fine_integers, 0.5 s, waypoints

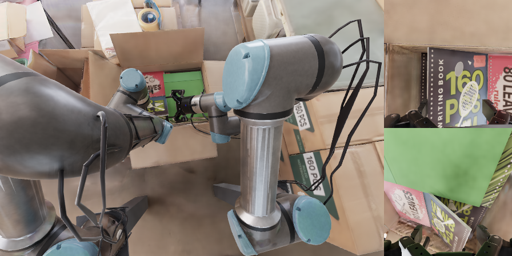R 480 31 303, 25 67 -70, -94 -1 -34, 88. L 491 141 287, 5 1 -100, 100 2 5, 88. Camera 168 46 1150, 23 -13 -97, -15 -98 10
47966,3091,30275,-17915,15541,3481,8759,49092,14088,28708,21785,22264,636,8760

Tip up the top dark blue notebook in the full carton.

50201,5912,29711,-18055,15497,3456,5166,48650,14555,35072,21700,22201,701,8760
